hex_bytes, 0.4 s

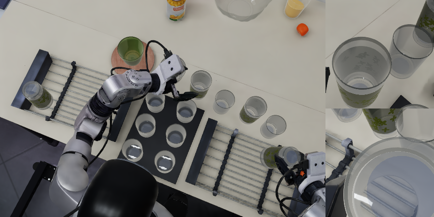R 330 880 141, -30 53 80, 95 21 22, 56. L 72 844 340, 87 46 21, 30 -15 -94, 81. Camera 1020, 0 95 30, 100 0 0

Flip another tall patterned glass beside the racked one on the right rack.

7C087A7A67056FC74CD0F7B77C88EE8CF6D287B007
